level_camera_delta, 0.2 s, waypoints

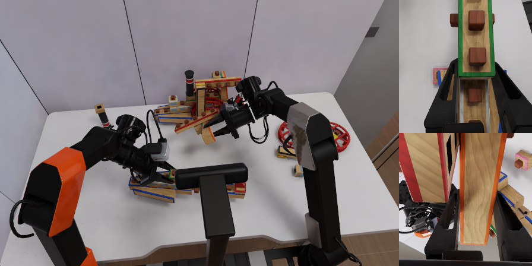R 29 680 549, -90 41 -18, 44 81 -39, 31. L -78 699 397, 76 65 -5, -8 1 -100, 31. Camera 830, 0 78 62, 100 0 0

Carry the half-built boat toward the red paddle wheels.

R500500500500500500469 L501503498499501500469
